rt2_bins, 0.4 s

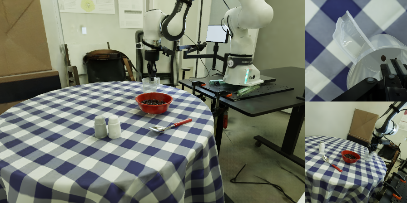R 461 -131 74, 0 -1 -100, 17 98 -1, 5. Camera 851 763 347, -38 -85 -37, -91 41 0

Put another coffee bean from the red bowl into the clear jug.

0 128 128 120 128 128 128 255
